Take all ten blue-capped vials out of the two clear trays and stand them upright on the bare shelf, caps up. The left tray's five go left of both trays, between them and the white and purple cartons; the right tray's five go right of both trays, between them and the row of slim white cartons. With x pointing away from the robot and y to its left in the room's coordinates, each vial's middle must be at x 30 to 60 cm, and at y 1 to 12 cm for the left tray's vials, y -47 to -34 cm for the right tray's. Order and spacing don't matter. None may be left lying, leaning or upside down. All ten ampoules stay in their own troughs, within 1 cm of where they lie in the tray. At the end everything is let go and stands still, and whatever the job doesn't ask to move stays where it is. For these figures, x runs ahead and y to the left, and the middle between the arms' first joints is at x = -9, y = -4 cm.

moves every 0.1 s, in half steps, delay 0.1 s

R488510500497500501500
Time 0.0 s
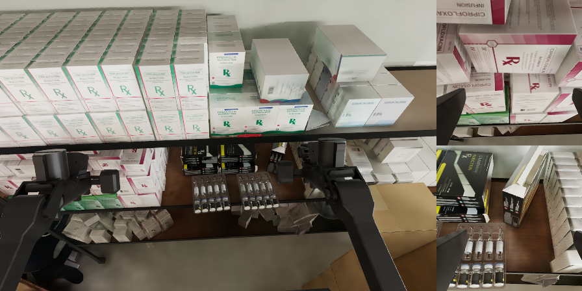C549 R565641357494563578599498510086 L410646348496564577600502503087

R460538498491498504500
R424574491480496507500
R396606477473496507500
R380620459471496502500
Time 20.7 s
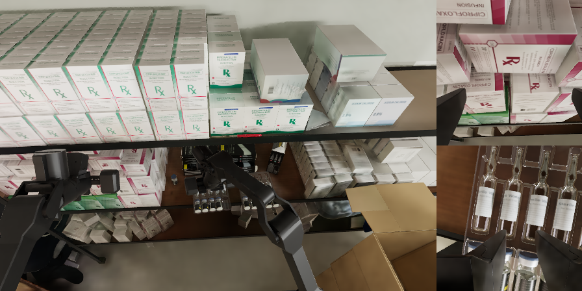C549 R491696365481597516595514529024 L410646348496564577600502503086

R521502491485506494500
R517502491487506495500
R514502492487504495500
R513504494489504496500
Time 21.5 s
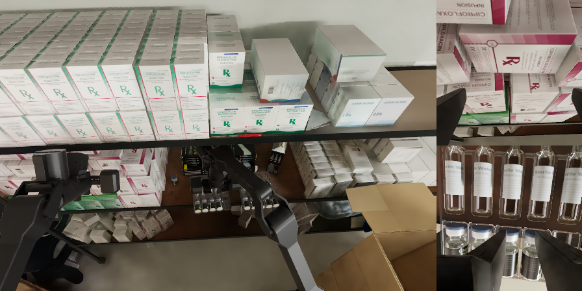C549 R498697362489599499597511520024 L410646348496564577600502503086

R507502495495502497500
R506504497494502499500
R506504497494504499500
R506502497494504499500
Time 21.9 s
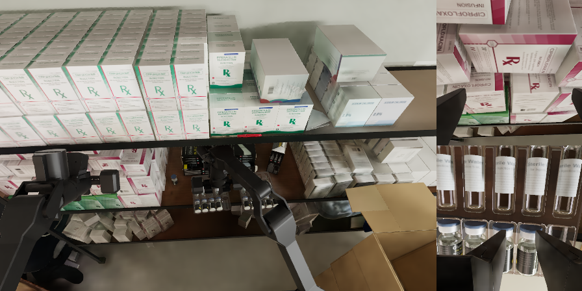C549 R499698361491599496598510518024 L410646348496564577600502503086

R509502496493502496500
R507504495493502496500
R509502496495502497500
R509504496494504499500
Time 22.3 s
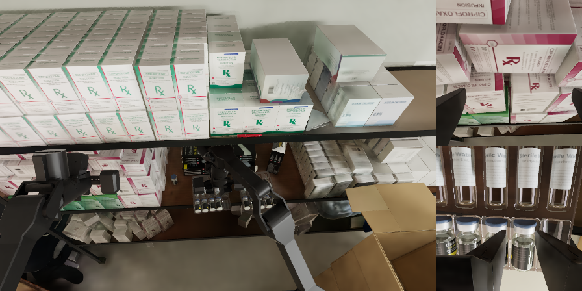C549 R501698360493599491598508516024 L410646348496564577600502503086

R509504496492504498500
R502502497
hold
hold
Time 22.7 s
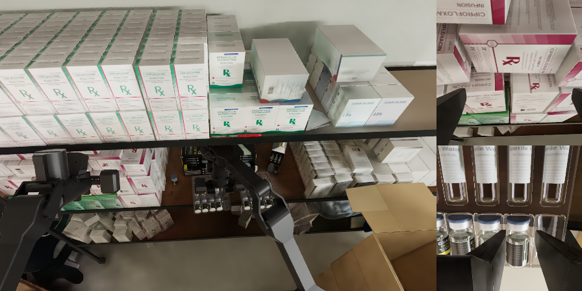C549 R502699360494599488599508514024 L410646348496564577600502503086

hold
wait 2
R500504500
R504508500498500499500
R502508501497500498500
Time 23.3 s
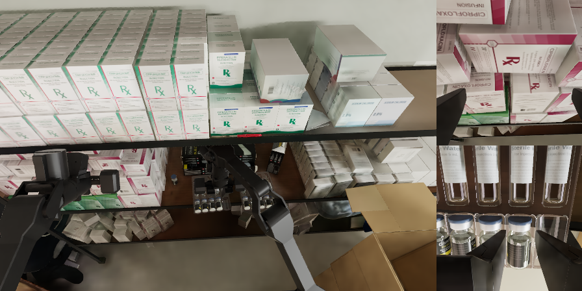C549 R502699360494599488599508514024 L410646348496564577600502503086

R500508500
R498510499496500500500
R500508496
R498508499
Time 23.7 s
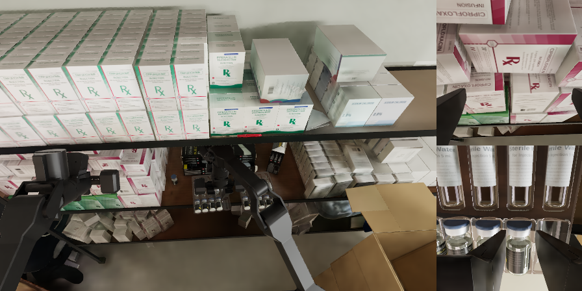C549 R502701360494599486599508513024 L410646348496564577600502503086

R500508500497498501500
R500504500
R500504500
R500508500
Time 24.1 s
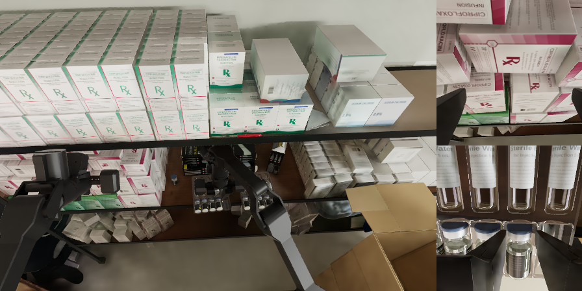C549 R502703360494599484599508514024 L410646348496564577600502503086

R501508498500500500486
R501502498500500500486
R500500500500500500490
R500498500500500500492
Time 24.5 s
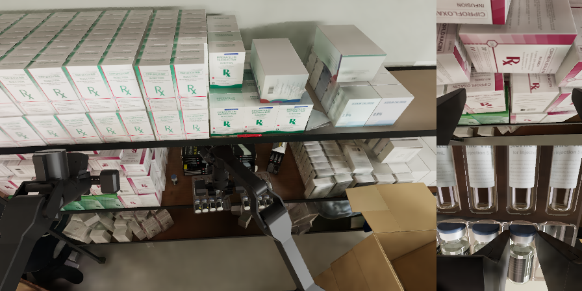C549 R502703359494599484599508514017 L410646348496564577600502503086

R500500500501500498493
R500500500500500500493
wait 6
R499488502503500499490
R500478504507502500490
R499468502513502501490
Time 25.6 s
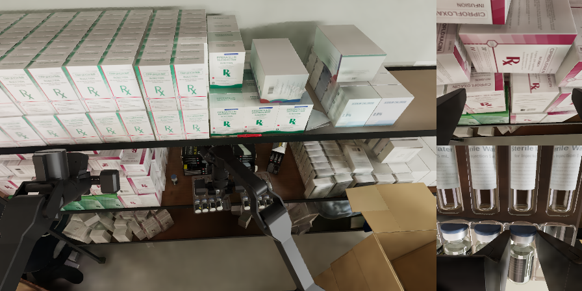C549 R502701360494599486599508514017 L410646348496564577600502503086

R501466503519502504490
R493470500526496508490
R486474497531492511490
R480476498534488513490
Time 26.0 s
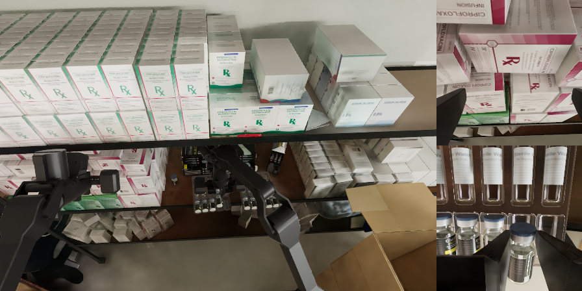C549 R501695359490599502598510517017 L410646348496564577600502503086

R480474498536488514490
R480478498535488511490
R479480497533490510490
R476480498531490511490
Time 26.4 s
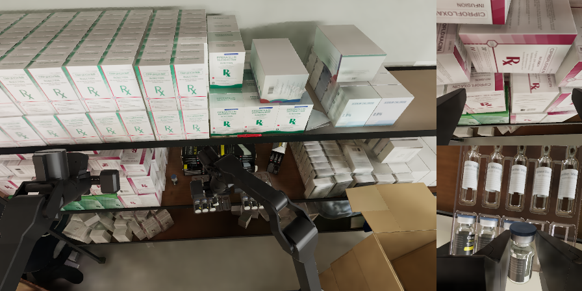C549 R497691359481595524595512528017 L410646348496564577600502503086

R476480498532488513490
R475484500531488511490
R474486501529490510490
R473488503526492510490
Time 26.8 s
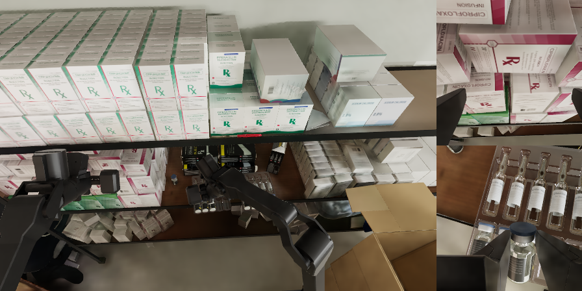C549 R492688359472587540592513537017 L410646348496564577600502503086

R472490505526492510490
R473494510523492508490
R471498511521492507490
R471496514521494507490
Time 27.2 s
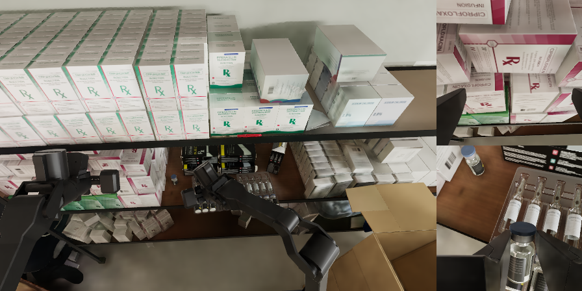C549 R486686360463576553588511545017 L410646348496564577600502503086

R475502511518494505490
R477502512518494505490
R475502516518494505490
R476504518518494505490
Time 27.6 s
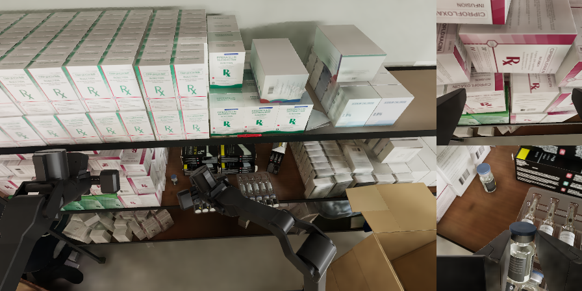C549 R481687363458567561586509550017 L410646348496564577600502503086

R477504517515494506490
R478504518515494506490
R479506520516494504490
R479508520516494504490
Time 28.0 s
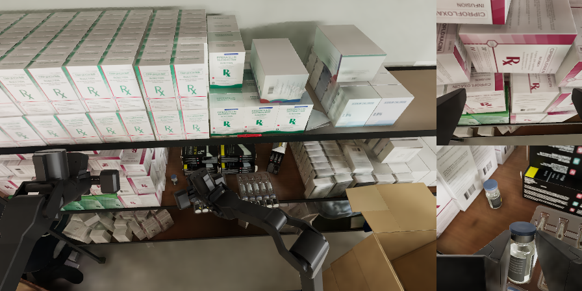C549 R477688366453560565584507554017 L410646348496564577600502503086

R479508520515496506490
R481506517513496505490
R485506519513496505490
R485510519511496504490
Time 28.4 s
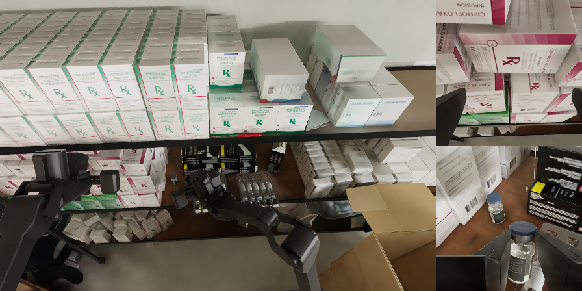C549 R473690371449550569582504558017 L410646348496564577600502503086

R484510523511496504490
R483512522511494504490
R484510523513496505490
R486508520511496504490
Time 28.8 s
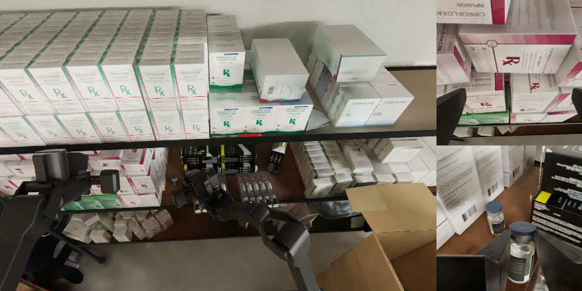C549 R470693374445544571580502560017 L410646348496564577600502503086

R488510516510498503490
R489510515508498502490
R493510517506498501490
R494510515504498500490
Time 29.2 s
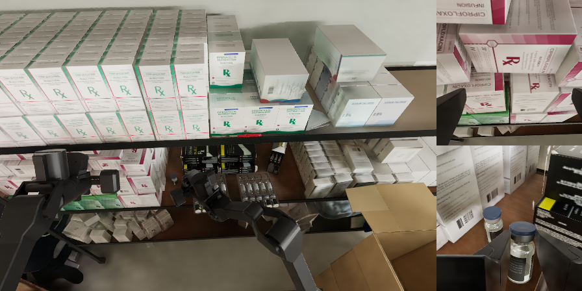C549 R468695378443539573579500562017 L410646348496564577600502503086

R493508512505498503490
R496508511
R496510511504498500490
R494504510
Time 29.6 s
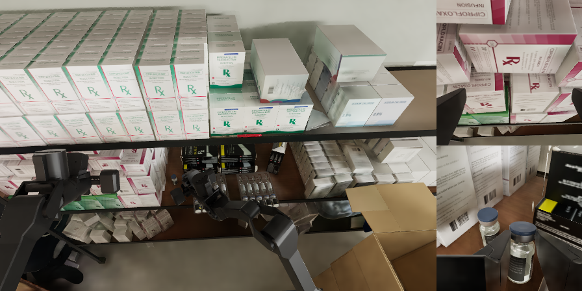C549 R467697381442536573578499563017 L410646348496564577600502503086

R495504509503498502490
R494504506
R496506507503500502490
R498504508
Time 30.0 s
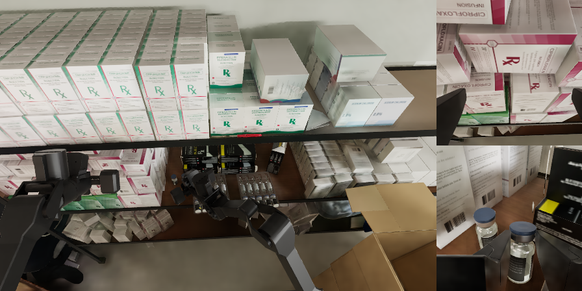C549 R466699382441534573577499563017 L410646348496564577600502503086

R496502507504498500490
R496502507
R498504508
R497502505
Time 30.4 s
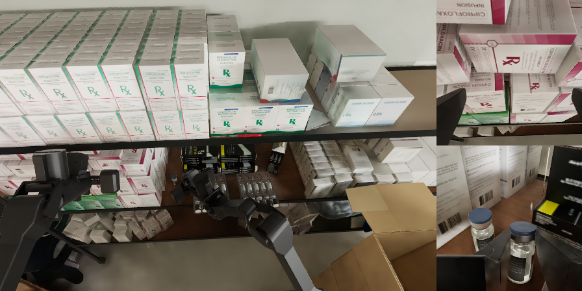C549 R466700384440532573577497564017 L410646348496564577600502503086

R497502501
R498508499
R500512500
R500508500
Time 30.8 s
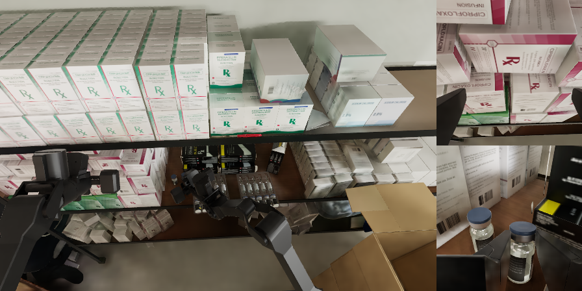C549 R466700384440532574577498564017 L410646348496564577600502503086

R500508500
R500506500
R499504497
R501506498
R501506498
R499506497
R501506498
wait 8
R500502500500500500514
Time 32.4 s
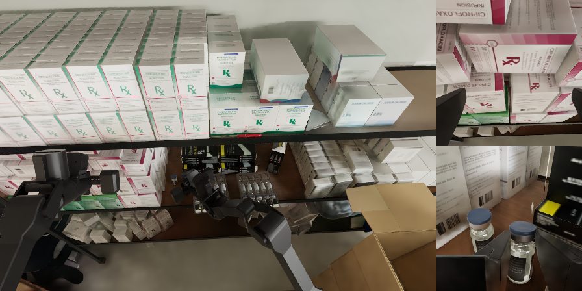C549 R466700384440531574577498564017 L410646348496564577600502503086

R500502500500500500514
R500500500502500501511
R499492502
R499494502
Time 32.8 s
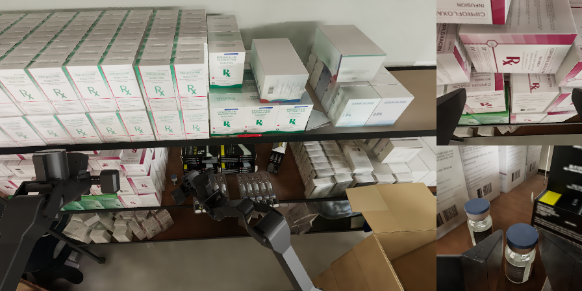C549 R466702384440532573577498564028 L410646348496564577600502503086

R497494501
R498496499
hold
hold
hold
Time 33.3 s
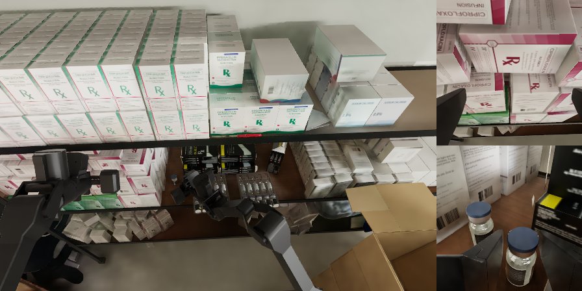C549 R466702384440532573577498564028 L410646348496564577600502503086

hold
R505488496
R508476491
R511468488
R510470487
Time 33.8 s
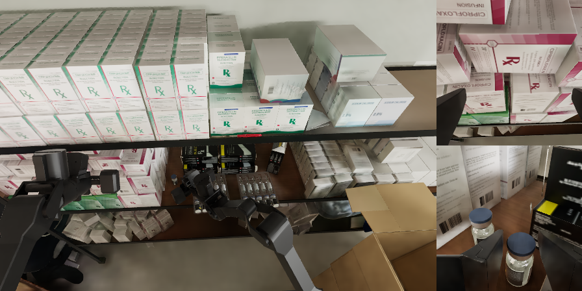C549 R467698383440531574577498564028 L410646348496564577600502503086

R515482486489504496500
R521498484477506492500
R523504481471508490495
R526506483469510489495
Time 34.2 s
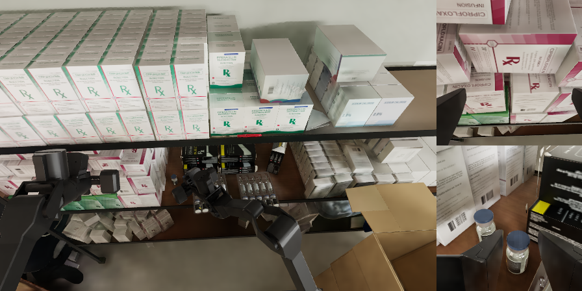C549 R470696379444543571579502562027 L410646348496564577600502503086

R519500488476508493500
R519498488478508494500
R521502484474508492500
R524504482471508490500
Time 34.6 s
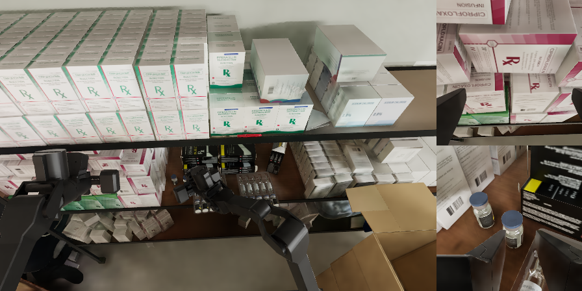C549 R474695376451558565583508556024 L410646348496564577600502503086

R524502482469508489500
R524500482469510489500
R522502482471510490500
R523502481471510490500
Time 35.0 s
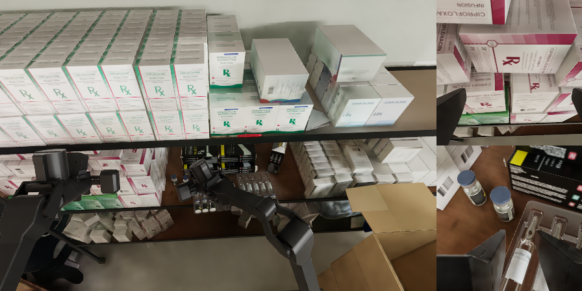C549 R479695373460574555587512548024 L410646348496564577600502503086

R524502482471510490500
R523504481468508491500
R524504482468508491500
R524504482469510489500
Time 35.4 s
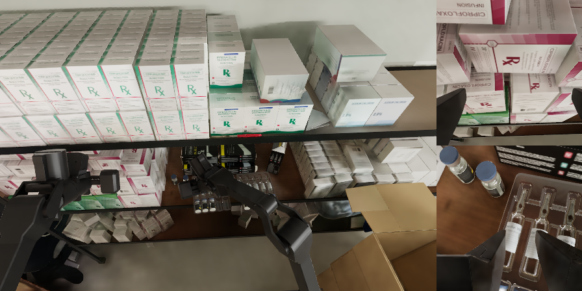C549 R484696369468586540591516539024 L410646348496564577600502503086

R523504481471510490500
R514500487482506495500
R511500488484504496500
R516504488481506494500
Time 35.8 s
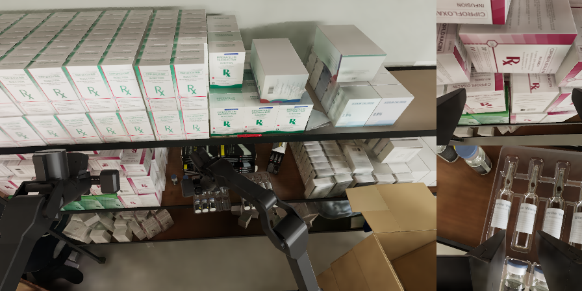C549 R487696367474592528593516532024 L410646348496564577600502503086

R516504488481506494500
R513502489482506495500
R513502489484504496500
R511504488484504496500
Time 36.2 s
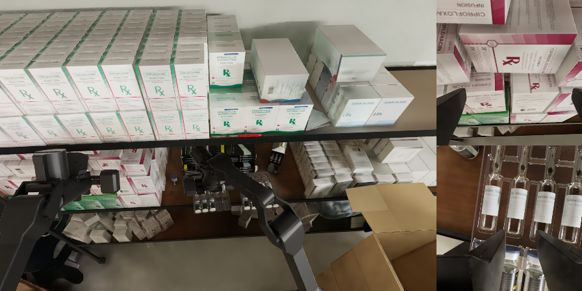C549 R490696364479596516595516526024 L410646348496564577600502503086

R509502492487504495500
R508502493489504496500
R507502492489504496500
R508504491489504496500
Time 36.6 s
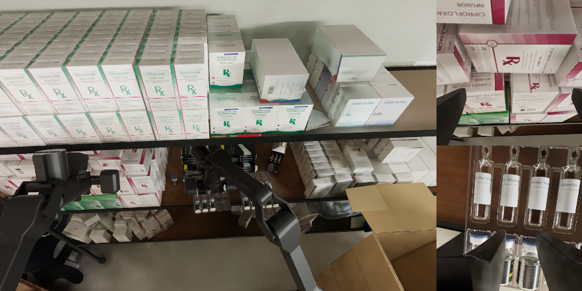C549 R492697363482598509596515523024 L410646348496564577600502503086

R508502493490504497500
R507502495490504497500
R507502495490504497500
R507504492490502497500
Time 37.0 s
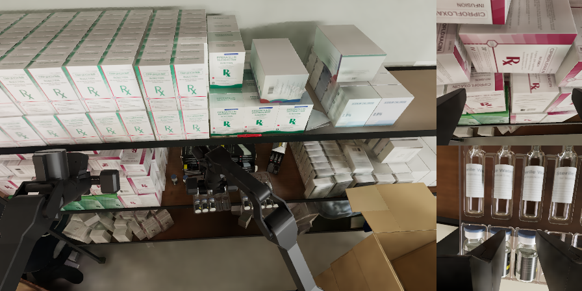C549 R493697361485599502597514519024 L410646348496564577600502503086

R507504492490502497500
R507506492490502497500
R507504492490504497500
R506504494490504497500
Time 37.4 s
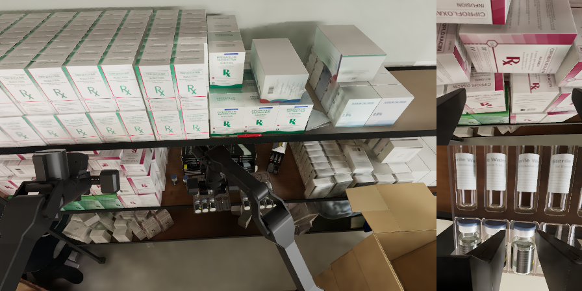C549 R494698360487599496598514516024 L410646348496564577600502503086

R506504494490502497500
R506504494490502497500
R505502496
hold
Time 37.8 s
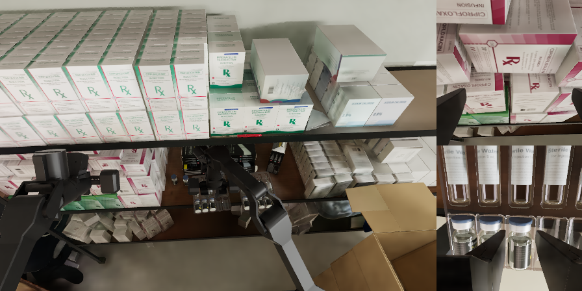C549 R495699359489599490598512514024 L410646348496564577600502503086

hold
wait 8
R500504500
R500508500496500500500
R502508501
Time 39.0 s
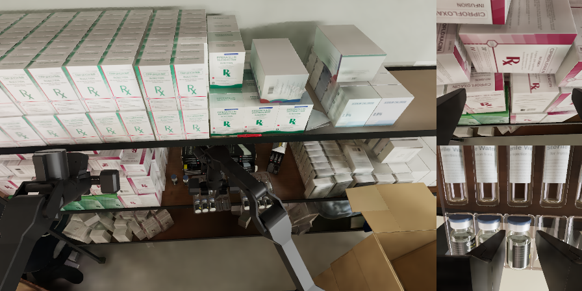C549 R495700359489599490598513514024 L410646348496564577600502503086

R501508503497500501500
R499510497496500500500
R499508502
R500506500497500501500
